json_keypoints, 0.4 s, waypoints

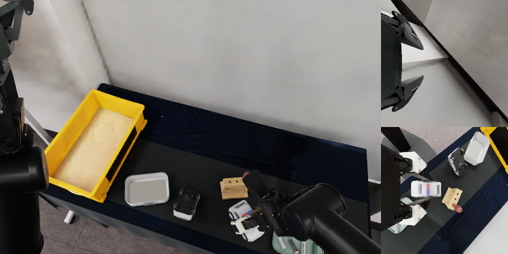R 472 -86 77, 17 20 -96, 74 -68 -1, 73. L 415 382 952, 47 18 87, 64 -74 -19, 83. Camera 179 20 1058, 51 17 -84, 31 -95 0
{"right": {"points": [451.0, -110.7, 192.7, 437.5, -55.0, 77.5, 505.8, -117.9, 76.6]}, "left": {"points": [359.0, 359.9, 847.9, 448.1, 343.7, 942.0, 382.0, 420.0, 961.5]}}

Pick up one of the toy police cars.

{"right": {"points": [401.2, -86.1, 213.3, 395.1, 8.1, 134.9, 425.1, -24.9, 109.7]}}
